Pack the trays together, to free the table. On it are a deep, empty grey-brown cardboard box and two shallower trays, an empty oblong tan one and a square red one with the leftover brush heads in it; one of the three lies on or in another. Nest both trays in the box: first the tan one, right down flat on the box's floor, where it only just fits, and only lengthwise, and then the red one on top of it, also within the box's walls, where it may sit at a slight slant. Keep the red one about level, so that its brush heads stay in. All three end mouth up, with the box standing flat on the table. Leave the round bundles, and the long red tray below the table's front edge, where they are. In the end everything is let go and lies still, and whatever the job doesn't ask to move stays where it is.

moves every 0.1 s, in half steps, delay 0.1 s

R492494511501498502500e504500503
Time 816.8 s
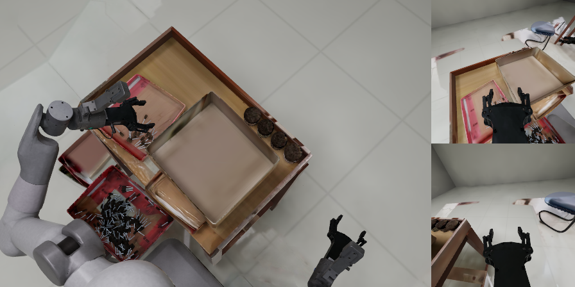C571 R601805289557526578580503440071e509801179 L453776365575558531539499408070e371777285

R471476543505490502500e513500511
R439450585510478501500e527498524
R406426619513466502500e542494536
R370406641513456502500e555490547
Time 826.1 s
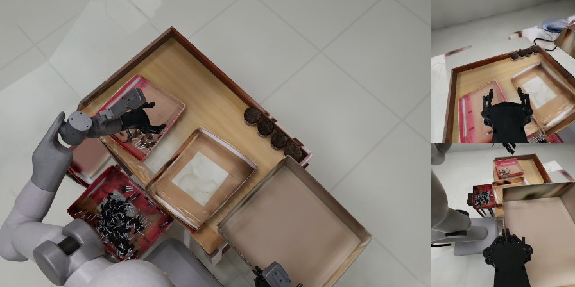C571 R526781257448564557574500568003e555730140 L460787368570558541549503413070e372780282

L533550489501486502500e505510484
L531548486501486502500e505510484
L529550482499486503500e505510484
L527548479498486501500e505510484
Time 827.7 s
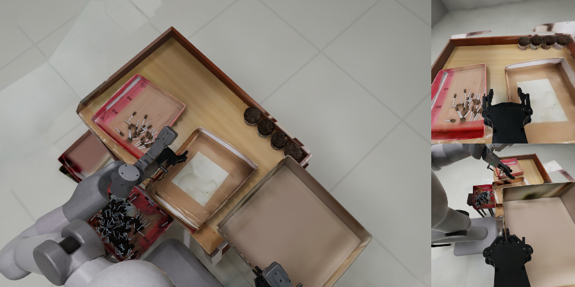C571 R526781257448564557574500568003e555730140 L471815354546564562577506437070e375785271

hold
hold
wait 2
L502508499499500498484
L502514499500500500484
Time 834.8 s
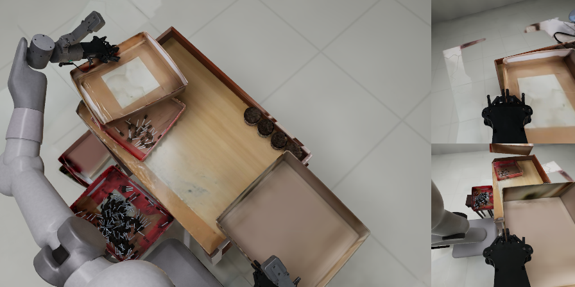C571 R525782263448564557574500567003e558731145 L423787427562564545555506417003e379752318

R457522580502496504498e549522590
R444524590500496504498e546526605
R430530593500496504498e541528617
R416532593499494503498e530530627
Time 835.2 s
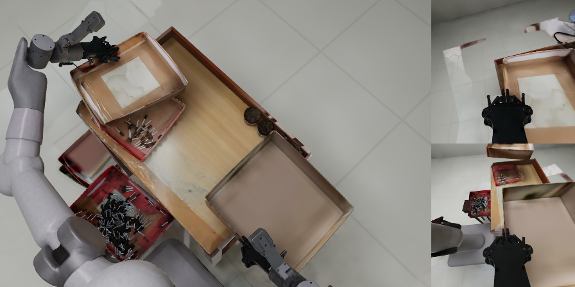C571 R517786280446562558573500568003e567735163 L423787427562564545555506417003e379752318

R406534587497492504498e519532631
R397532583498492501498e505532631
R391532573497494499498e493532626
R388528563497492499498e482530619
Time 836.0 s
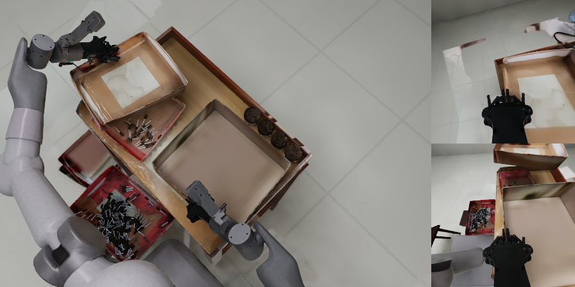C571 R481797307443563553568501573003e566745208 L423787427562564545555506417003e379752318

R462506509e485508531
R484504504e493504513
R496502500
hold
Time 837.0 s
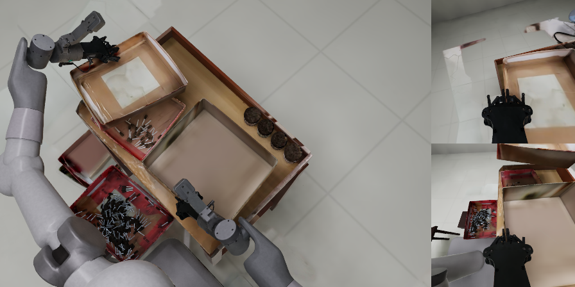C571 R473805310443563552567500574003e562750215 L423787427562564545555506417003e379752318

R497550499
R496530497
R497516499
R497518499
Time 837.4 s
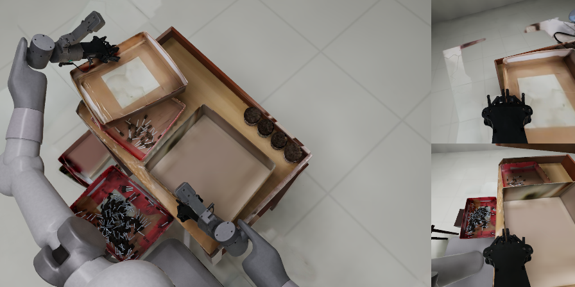C571 R473814310442563552567501574003e561753215 L423787427562564545555506417003e379752318

R497512499500498500522
R497504499500498500522
R499500498500500500517
R500502500500500500505
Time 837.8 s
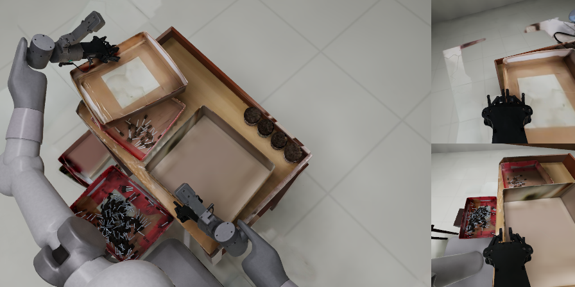C571 R472815310442563552567501574021e561754215 L423787427562564545555506417003e379752318

hold
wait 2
R517468482
R535434468
R547432461
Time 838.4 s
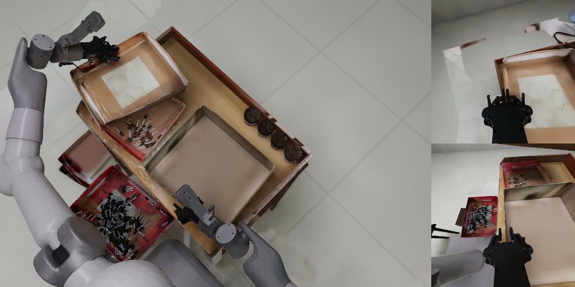C571 R474812307442563551567501575023e562752213 L423787427562564545555506417003e379752318

R546452455
R538470457
R539480454
R540488444
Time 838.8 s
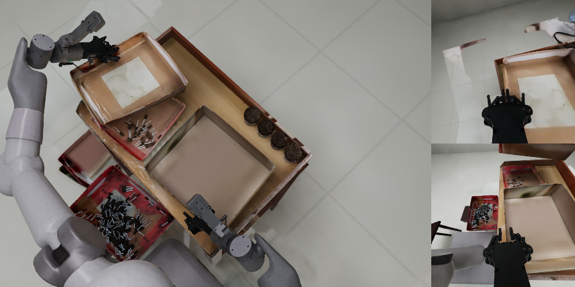C571 R481804300442563551567501575023e568746203 L423787427562564545555506417003e379752318

R540496444
R540496444
R540496444
R538496448
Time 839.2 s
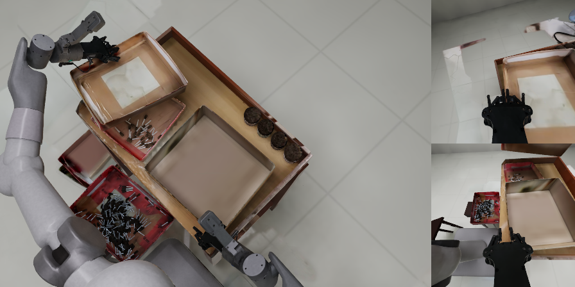C571 R490802288442563551567501575023e570742187 L423787427562564545555506417003e379752318

R523498467
R518498474
R517498473
R520498473
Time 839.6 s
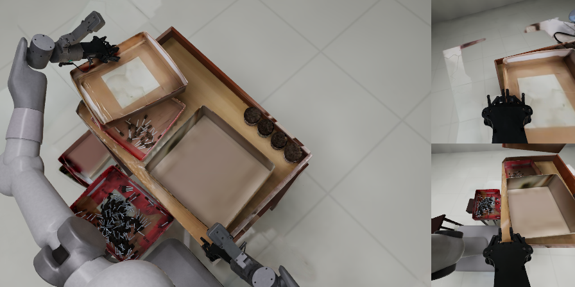C571 R495801281442563552567501575023e570739178 L423787427562564545555506417003e379752318

R515498478
R513498482
R510500485
R509500488
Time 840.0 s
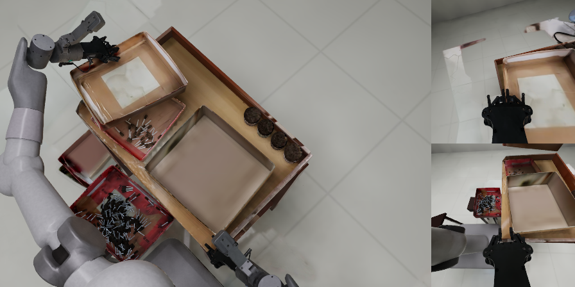C571 R497801277442563552567501574023e570738172 L423787427562564545555506417003e379752318

R508498486
R508498486
R508498489
R503500494
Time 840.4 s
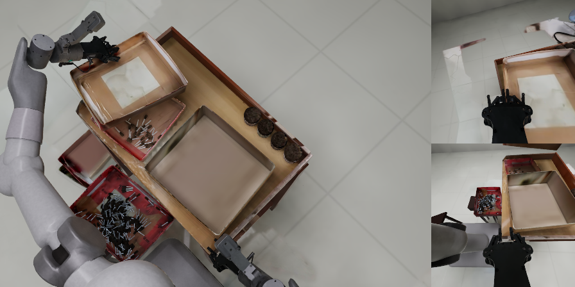C571 R499801274442563552567501574023e569737169 L423787427562564545555506417003e379752318

hold
hold
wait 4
L508502498e501500502
L531508490499508498498e506504503
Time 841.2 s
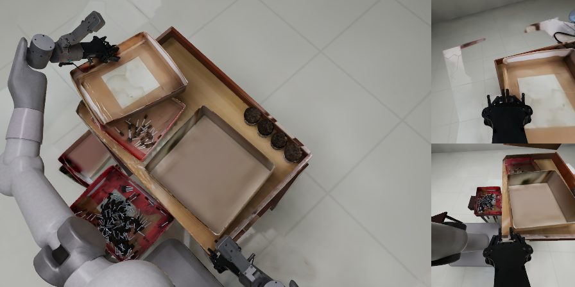C571 R499801274442563552567501574023e569737168 L424787427562564546555506417003e379752318

L563520477497518499498e514508508
L596526466498526496498e522514511
L626528452500534496498e527516513
L650528437500540496498e534518516
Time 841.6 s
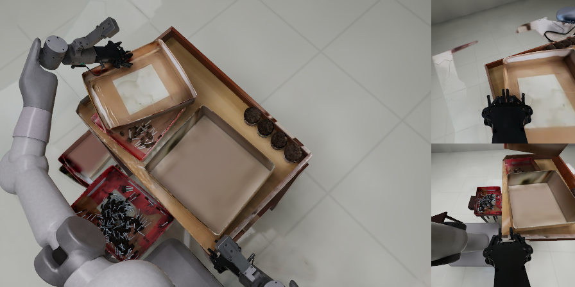C571 R499801274442563552567501574023e569737168 L437791421568564536543504410003e382754320

L667526421500546496498e541516521
L678520404500552496498e547512524
L681512388502556495498e553508526
L677506377504558495498e555504527
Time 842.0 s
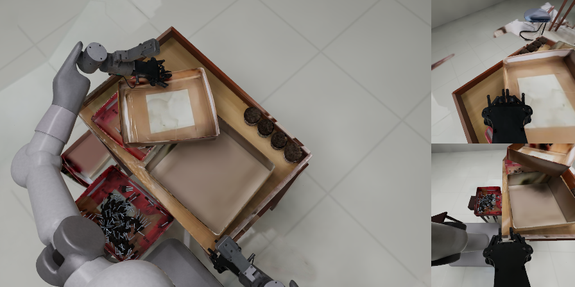C571 R499801274442563552567501574023e569737168 L470796404578562511512504401003e390756324

L664502366505558497498e557498526
L647498359505558497498e557492526
L626496359504558500498e556486524
L605496366505554502498e555482522
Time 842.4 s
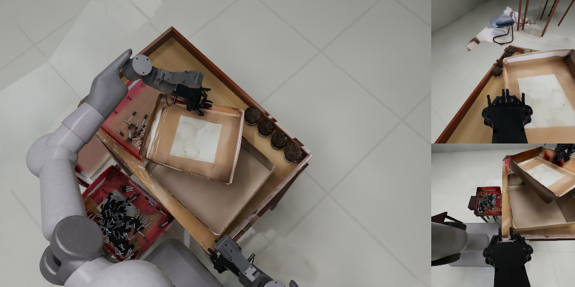C571 R499801274442563552567501574023e569737168 L501797378577560481471507404003e401756329

L584494377507548501498e547480520
L560498392508542502498e540480515
L542500414506534503498e533482511
L529498436504526503498e525484509
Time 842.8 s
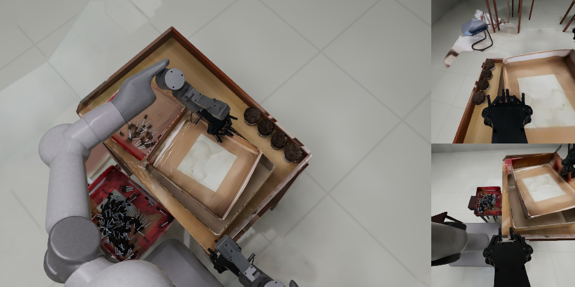C571 R499801274442563552567501574023e569737168 L516797355567563460443510419003e410752332

L516498462503514501498e515490506
L507498483502506499498e505496502
L502500495
hold
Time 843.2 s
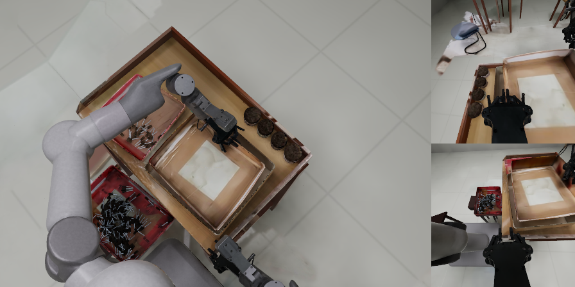C571 R499801274442563552567501574023e569737168 L519797348563564456435511424003e412750333

hold
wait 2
L501512497
L502524499
L501528497
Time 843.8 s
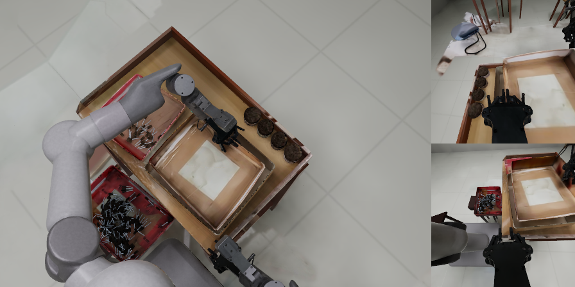C571 R499801274442563552567501574023e569737168 L519798348563564455435511425003e413750333

L499528498
L497530499e501496502
L496534497e499494503
L494532501501498502498
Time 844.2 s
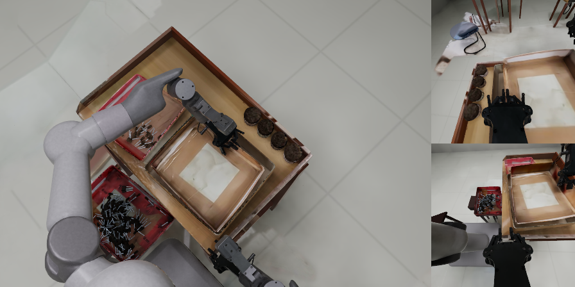C571 R499801274442563552567501574023e569737168 L519804347563563455435511425003e413751333

L495530503
L494534501
L496534500498498501498
L496534497
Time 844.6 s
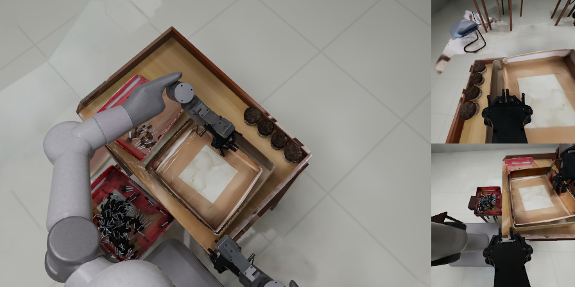C571 R499801274442563552567501574023e569737168 L518809348563564456436511424003e413752333

L496522497
L498524496e501494502
L499528498e505496502
L498532501
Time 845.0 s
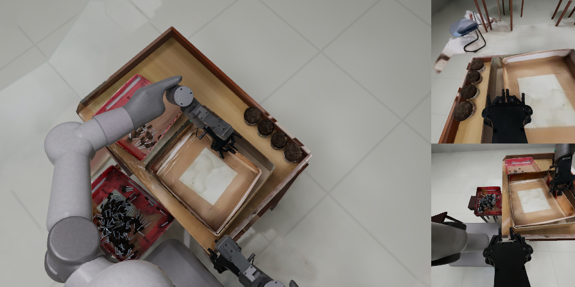C571 R499801274442563552567501574023e569737168 L517814348564563456436511423003e414753333

L502522499
L502524499
L503528501
L504532503
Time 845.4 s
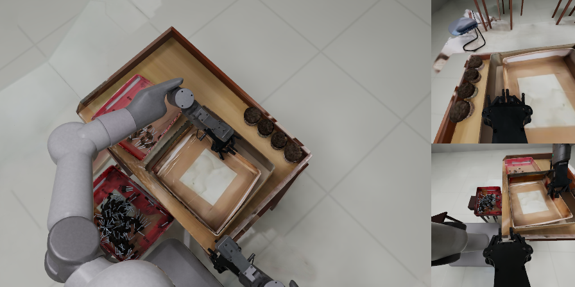C571 R499801274442563552567501574023e569737168 L518818348563564456436511424003e415754333

L503522501500498500516
L499510498500498500516
L499504498500500500513
hold
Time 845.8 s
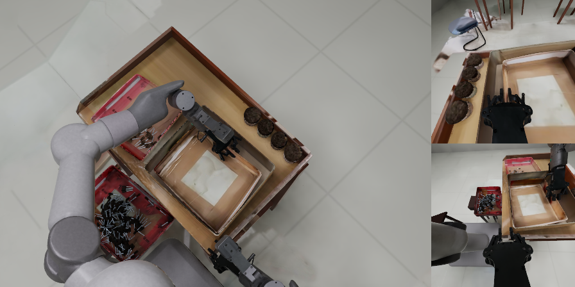C571 R499801274442563552567501574023e569737168 L518821349564563457437511423016e417755332

hold
hold
hold
L498490496
L496478497
